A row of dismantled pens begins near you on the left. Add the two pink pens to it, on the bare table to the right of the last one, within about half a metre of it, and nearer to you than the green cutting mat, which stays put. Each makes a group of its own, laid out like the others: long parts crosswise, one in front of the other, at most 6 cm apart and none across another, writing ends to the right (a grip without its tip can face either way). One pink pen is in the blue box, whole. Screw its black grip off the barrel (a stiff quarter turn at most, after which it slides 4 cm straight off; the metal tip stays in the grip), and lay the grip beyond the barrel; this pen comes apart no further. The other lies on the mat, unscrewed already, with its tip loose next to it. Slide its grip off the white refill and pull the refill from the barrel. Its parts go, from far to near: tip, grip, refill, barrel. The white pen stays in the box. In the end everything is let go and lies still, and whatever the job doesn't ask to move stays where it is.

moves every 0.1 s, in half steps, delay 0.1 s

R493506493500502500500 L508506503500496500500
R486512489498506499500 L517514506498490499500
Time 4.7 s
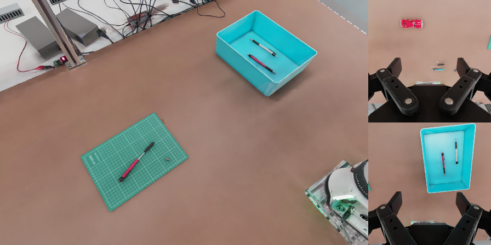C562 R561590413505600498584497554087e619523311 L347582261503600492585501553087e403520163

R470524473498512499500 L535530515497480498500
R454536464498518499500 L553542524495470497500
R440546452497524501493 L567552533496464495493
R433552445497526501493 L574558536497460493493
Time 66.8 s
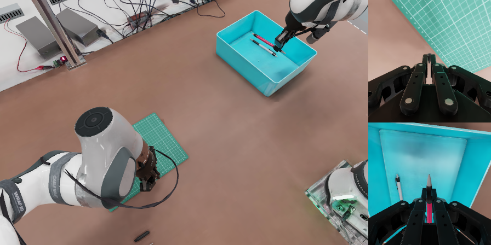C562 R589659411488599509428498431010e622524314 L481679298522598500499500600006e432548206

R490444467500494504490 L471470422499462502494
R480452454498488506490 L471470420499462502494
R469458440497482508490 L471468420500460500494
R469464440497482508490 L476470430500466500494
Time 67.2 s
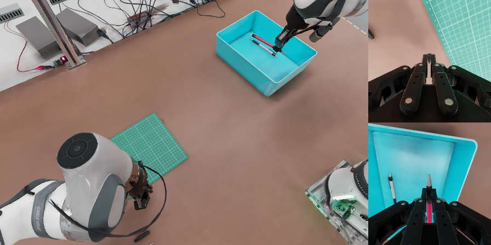C562 R585655405486599506431494428010e624522309 L476679288521598504481500598006e431541199

R462468433495480511490 L478472434498470499494
R455470429494478513490 L483472442498472499494
R451470424493478515490 L485472445500470500494
R461470442497482512490 L491474459500476500494
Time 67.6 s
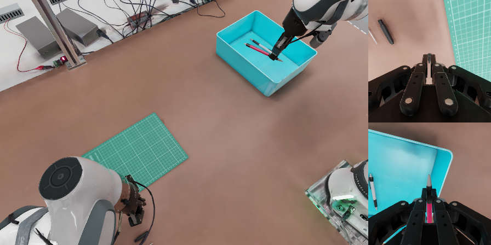C562 R579654394482598499440488421010e626521305 L472678279520598506467500594006e430536193

R461470439495482511490 L494474461500478500494
R458470435494482513490 L496474462501480498494
R452470427491478513490 L493474462501478498494
R460470444495484511490 L497474467499482497494
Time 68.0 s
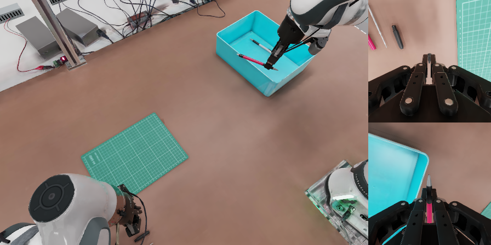C562 R573654384479597491449482416010e627521303 L470678274518598508458500591006e430533189

R459470441495484511490 L498476470498484499494
R457472437492482512490 L500478474499486497494
R451472428492478512490 L499482476501484498494
R462472445495484511490 L501482479501488498494
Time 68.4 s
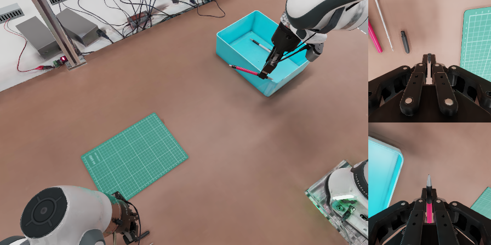C562 R567654374477596483458475413010e627520301 L468678270518598509452500588006e430531187

R460472444494484510490 L505490482501488498494
R457474437494482510490 L506498483499490497494
R450474430491478511490 L507506485499490497494
R459474445494484510490 L509504489499492497494
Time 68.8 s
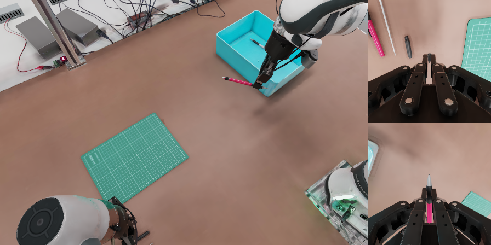C562 R560654363477594475468469411010e627520300 L466680267517598510449500586006e430531186

R457476444494484510490 L513510494
R457480441492482509490 L517518499
R453482432489480510490 L518526502
R460484448493484507490 L517524504
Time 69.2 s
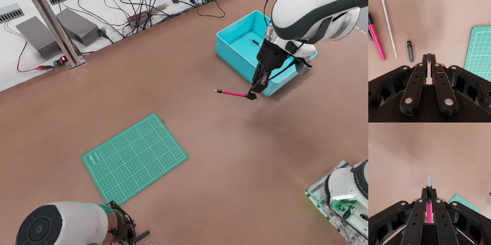C562 R554654353477592467478462410010e626520299 L466682265517598511446500584006e430532187

R457488449493484507490 L516522505
R453494447491482506490 L515516510
R447498438488478507490 L516514512
R455500455491484504490 L517508514
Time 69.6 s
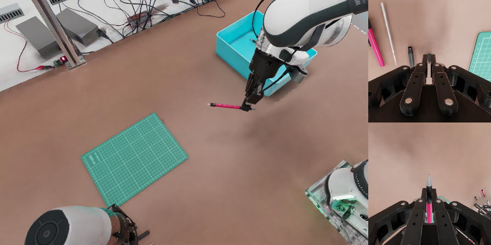C562 R548654342479589460488457411010e624520298 L466686264516598511446500584006e431533189

R451504457491484504490 L516506515
R445504456489482502490 L518504516
R436504447488478504490 L518506516
R443502463491484504490 L519504519
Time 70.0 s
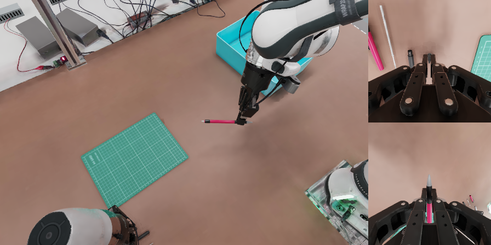C562 R544656331483586453497451413010e621521299 L465688264516598511446500584006e432534191

R439506461489484502490 L519504519
R439508458488482504490 L519504519
R434508448486478503490 L520506520
R443506463489484502490 L520504520
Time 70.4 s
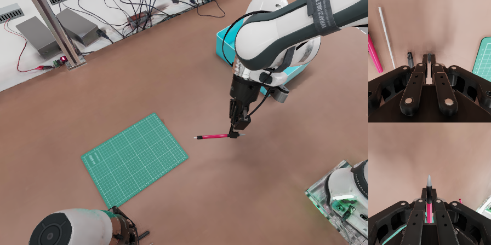C562 R538658321488583446505446416010e615522301 L465689264516598511446500584006e432535192

R439510461489484502490 L520502520
R437512457487482501490 L520498520
R432514447487480501490 L520496520
R439510461490484501490 L518496516
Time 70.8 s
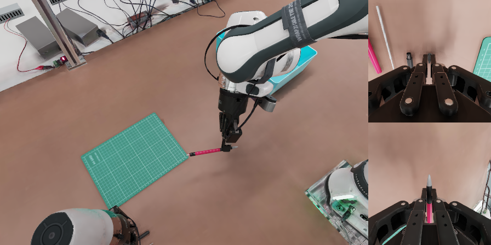C562 R532660311494580440513441420010e608524304 L466690264517598511446500584006e432536193

R436514459490484501490 L512498510
R435516456488482500490 L506500502
R431516449486480500490
R442512465490486501490 L500500496
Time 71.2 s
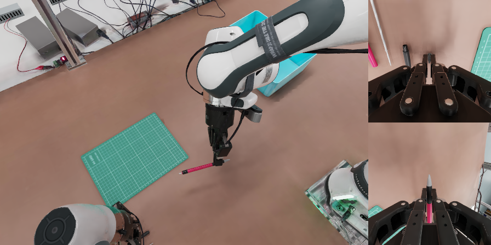C562 R526663301502576435520436426010e600528306 L468690267518598511446500584006e432536194

R438516463488486500490 L499498497499500502514
R437516457488484500490 L499496497500500500513
R439514458488484500490 L499496497500500500513
R433518452487482499490 L498494499
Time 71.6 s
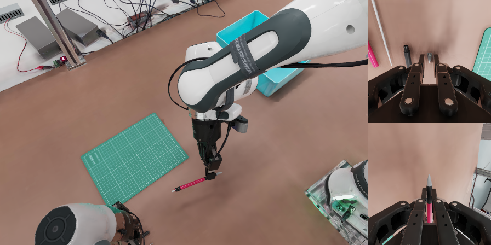C562 R520666293509572431525432432010e592532308 L468690266518598511446501584018e432537194

R431520449488480497490 L498494499
R442516468491486499490 L498494499
R445516472492486497490 L498492499
R448516474493486496490 L498490499
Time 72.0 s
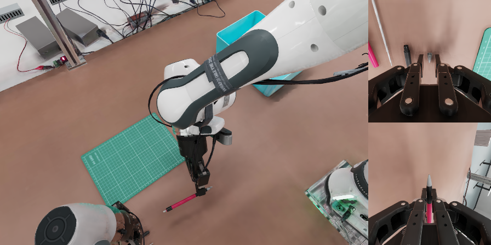C562 R514669282517567428530427439010e584538309 L468690266518598511446501584019e432536194

R450512475493486496490 L498476499
R450514478496486495490 L497462498
R458514488499488497490 L497434498502500501506
R464512496502490497490 L498410496502500501507
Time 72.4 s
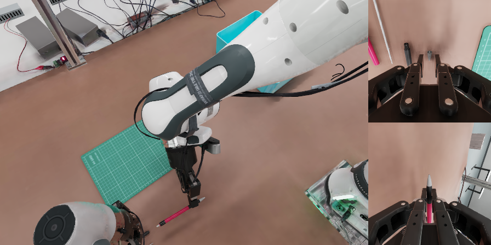C562 R509671275522563425533423445010e577544310 L468688267519598510446501584020e432535192

R474506507503492495490 L498422492501500503506
R480500516505496496490 L510418488502498501506
R483498523507498497490 L517418485502496501505
R487496525507498497490 L512440481502496501505
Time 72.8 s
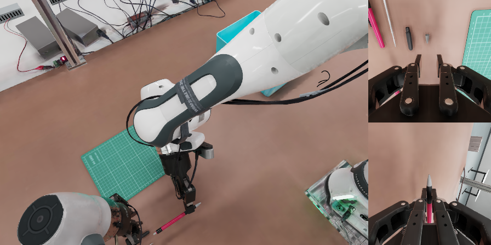C562 R507673272525561425535422448010e574547310 L470677269521597511447502585029e430531186

R488496523507498497490 L526442481503496499504
R488496523507498497490 L539444484507498497500
R489498521 L534456484506496499500
R493500515 L546458487505496496500
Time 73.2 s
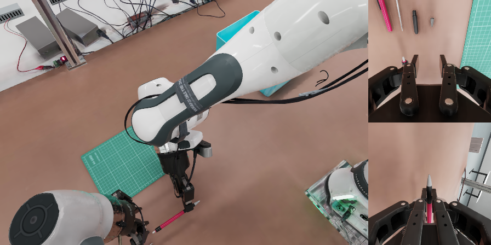C562 R506672274526563426535423447010e574547310 L475668269523596513447501585035e429528180

R496502510 L557458489506496494500
R501502506 L563470495507496493505
R502502504 L568478501507496493505
L563502509507494493506
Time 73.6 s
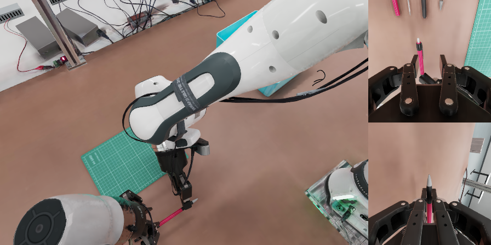C562 R505673275526563427534423446010e574548310 L483663268526595515448501586038e429527178

L557520515504494493500
L540528516502492497500
L530540519503494499500
L524542522503494499500
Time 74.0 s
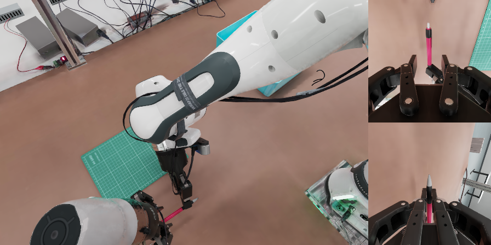C562 R505673275526563427534423446010e574548310 L490663268529594516448501585042e431528179

L523536520503494499500
L523534517
L521530516
L519526515
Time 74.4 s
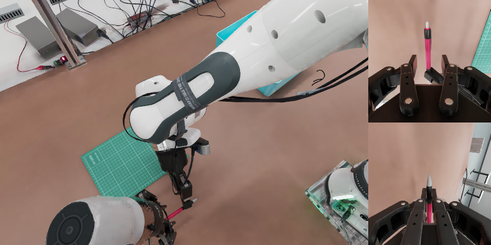C562 R505673275526563427534423446010e574548310 L492668270529594516447502585042e433530183

L519526515
L517524514
L517526514
L515524514
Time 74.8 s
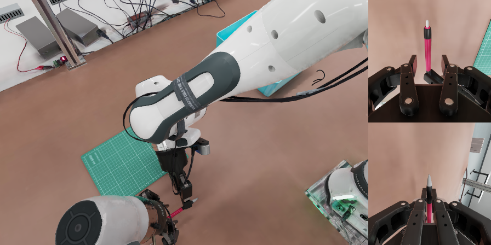C562 R505673275526563427534423446010e574548310 L493670271529594516447502585042e434532185

L513518513
L511514512
L511510509
L509508508
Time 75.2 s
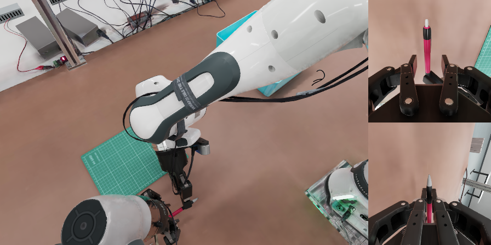C562 R505673275526563427534423446010e574548310 L494672271529594516447502584042e435533187

L509506508
L507506507
L508508505
L505506503
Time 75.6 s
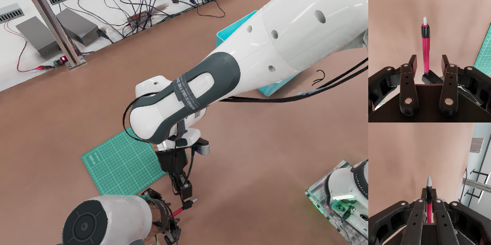C562 R505673275526563427534423446010e574548310 L495672272529594517446501584042e435533187

L503504502
hold
hold
hold
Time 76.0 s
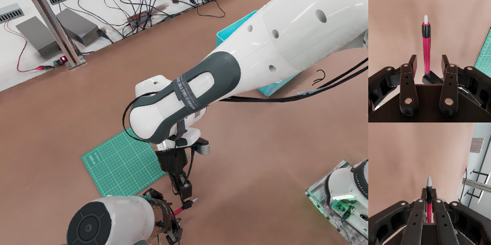C562 R505673275526563427534423446010e574548310 L495673272529594518446500584042e436534188

hold
hold
L500498496500500500488
L503498492500500500488
L503498492500500500460
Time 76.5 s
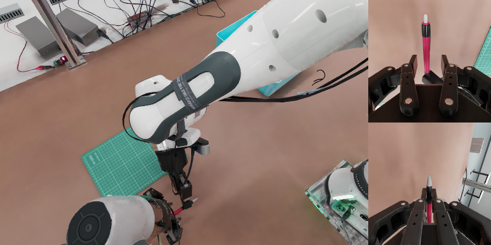C562 R505673275526563427534423446010e574548310 L495673272529594518446500584035e436534188

L502498494500500500470
L499498494500500500472
L498498496500500500487
L495498497500500500491
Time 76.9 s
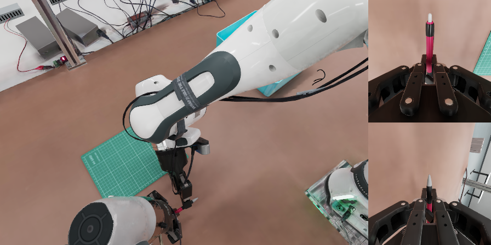C562 R505673276526563427534423446010e574548310 L496673272529594518446501584009e436534188

L495498497500500500491
L495498497500500500491
L495498497
L495498497
L495498497
L495498497
L495498497
L495498497
R501500498503500502490 L495498497497500498491
R501500498507500504490 L495498497493500496491
R500502500513500509490 L496498500487500491491
R502502501520500513490 L496498500479500489491
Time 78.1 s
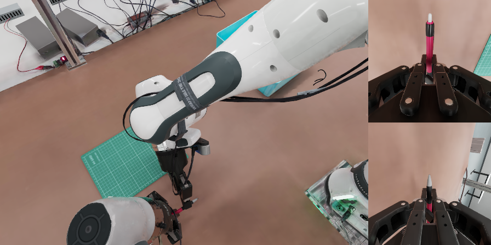C562 R505673275525564427535424445010e574547310 L496673271530594517446502584009e436534188

R503502502530500517490 L500498500469502482491
R508500505536500521490 L504498505463502476491
R512502510543500522490 L507498507460502474491
R516504515546500525490 L511502512459502471491
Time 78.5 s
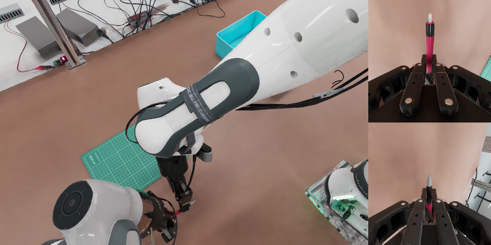C562 R503672273519574435542435437010e578542305 L494673269538593503446519582009e432534190

R520508517547502523490 L516506515457502470491
R523510517548502521490 L518508516457502470491
R521510518548502521490 L518510516456502469491
R521510518546504520490 L518510516456502469491
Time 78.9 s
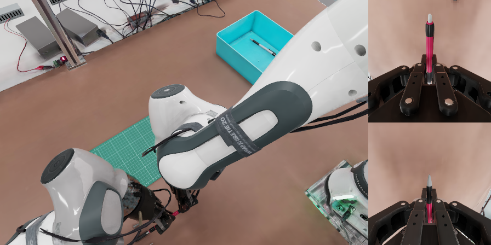C562 R502672273507588454550457425010e586534298 L494672269550585485450543575009e427537196

R521510516545504522490 L516508515456502469491
R519508515544504521490 L516508515456502469491
R511504512539504520490 L519504519459502471491
R505500508535504520490 L524502522463502472491
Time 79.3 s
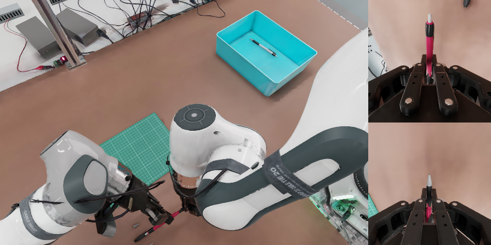C562 R505673275495597475554482418010e593529292 L493673268561572467458565564009e423544205

R501500506525504516490 L524500522472500477491
R501500506519504512490 L522502521476500482491
R508500510510504506490 L511502516483500489491
R513500513505504503490 L501500510490500494491
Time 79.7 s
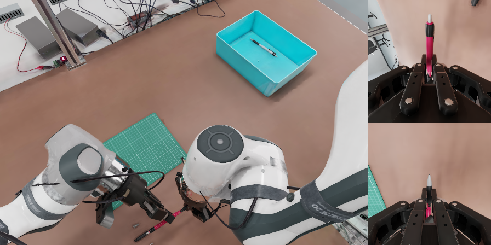C562 R506673276487598488555498417010e596528288 L494673268568561458466576555009e420551212

R518498516 L491498504492500497491
R518496516 L486498500494500498491
R519496515 L483498496
R516498512 L480500494
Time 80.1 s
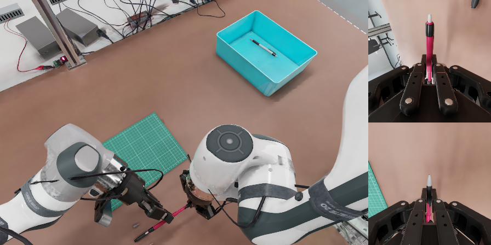C562 R509673278486599490554499416010e598527288 L493673268569558457467578553009e419553213

R511496512 L479500492
R503492514 L482500484
R499488516 L482502477
R495486516 L486502477
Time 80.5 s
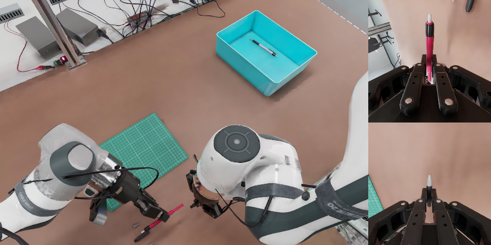C562 R513675278488599490555499416010e599526288 L490672269570558458467578552009e418552213

R490486515 L490502479
R487486513 L494500484
R484486511 L495502485
R483486508 L496502488
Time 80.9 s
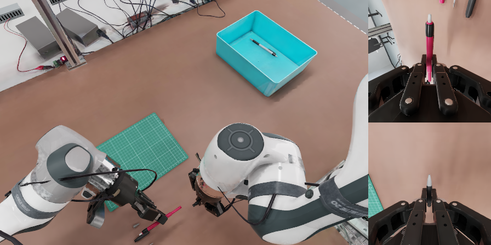C562 R514675279488599491555499416010e600526288 L489672267570557457467579552009e417552212

R481488507 L495502492
R484488506 L496502495
R488492504
R490496501
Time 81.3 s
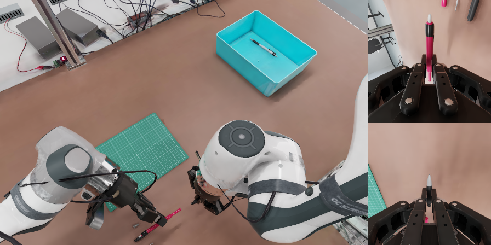C562 R513673280486599491554500416010e601525289 L489672266570557456467579551009e417551212

R492498497
R495500497
R495502497
R495502497
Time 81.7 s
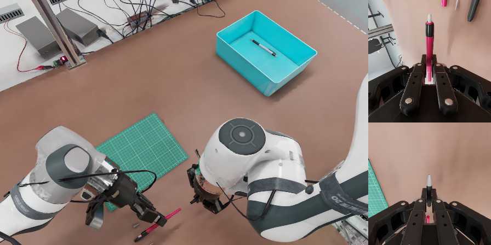C562 R513673281485598490554500416010e601525289 L489672266569557456467579551009e417551212

R497502498
R498504496
R499504497
R499504497
R499504497
R499504497
R501506498
R501506498
R501504498
R498504499
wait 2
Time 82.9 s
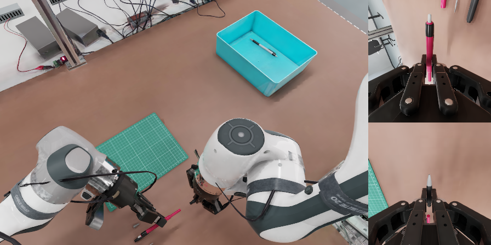C562 R512673280485598490554500416010e601525289 L489673266569557456467579552009e418551212

hold
hold
R503510495 L503502502503498502491
R506520487 L506502499507498504491
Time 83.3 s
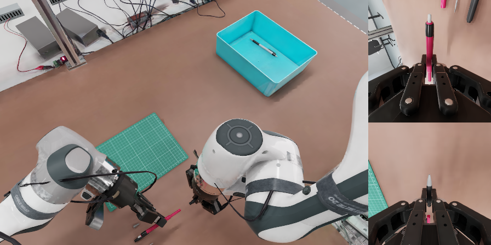C562 R512673280486598490554499416010e600526289 L489673266569558456467579552009e418551212

R510540478 L509504496515498510491
R509556470 L513504491520500513491
R506566475 L516504486525500516491
R505568482502504501490 L517502485527500517491
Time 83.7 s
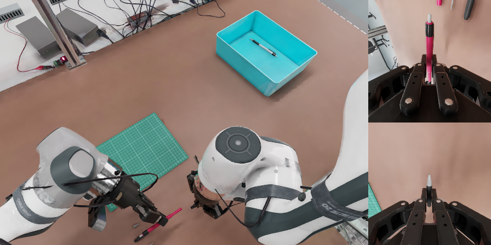C562 R513678278487599490555499416010e596527288 L490674267566563460463574556009e419549210

R501558491 L514502483528502516491
R496544495502506504490 L514502483528502516491
R492530497502504504490 L511502483526502514491
R492522497502504504490 L511504483526502514491
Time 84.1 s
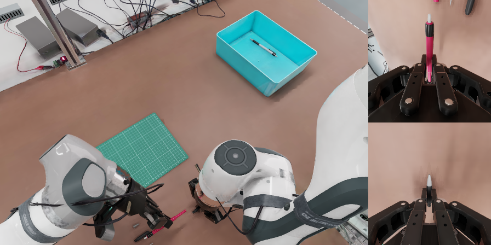C562 R514687276488599490555498416010e589531288 L493674266560574469457562565009e423543204

R495516497 L511504483527502513491
R494514498501504506490 L511506483529502514491
R494508498501504506490 L511504483528502516491
R497504498 L511504483528502516491
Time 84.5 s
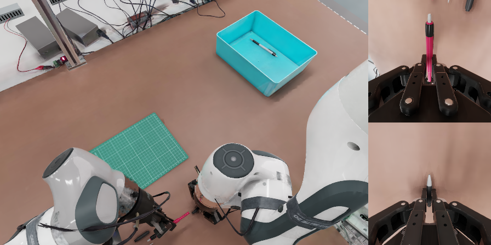C562 R514690276488599490554499416010e586533288 L495675264553582479452549573009e427539198

R497500498 L512502484526502514491
R497498498 L511502486526500514491
R495496497501504503514 L511502486526500514491
R497496498501504503513 L510502485525500516491
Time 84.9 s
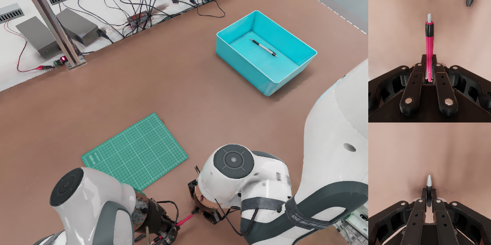C562 R514690276487599490554499416010e586534288 L497676263546588491450534579009e430536193

R498496496501504503513 L510502485525498516491
R499494497 L510502485523498517491
R502494497 L510502485523498517491
R506494499 L510502485523498517491
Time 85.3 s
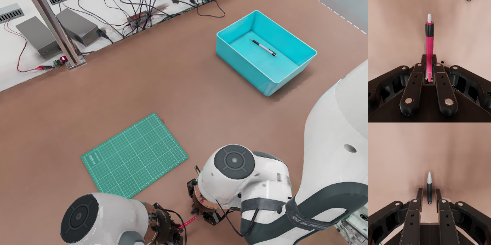C562 R513690276486599490553499415023e586534288 L499676262539592503448519584009e434534189

R510482504 L510502492522496514491
R512470508 L512502496519496512491
R523442517 L525504506515496510491
R530416527 L536508518511498509491
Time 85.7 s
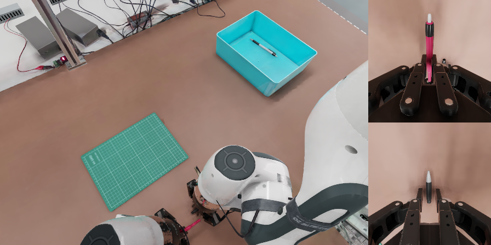C562 R513689276485598490553500415023e586533288 L502677261532594514448506585009e438534187

R535422527 L529508518507498507491
R543414544 L537514528
R546414558 L546518539
R547424561 L547522542
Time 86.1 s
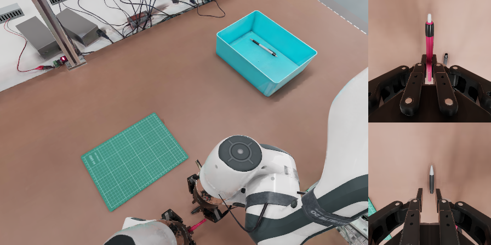C562 R513681278484598490552500415023e594529289 L506676261529594518448500585009e441534185

R547422571 L545530541
R547420575 L540534535
R548418578 L537536531
R543432563 L530532527
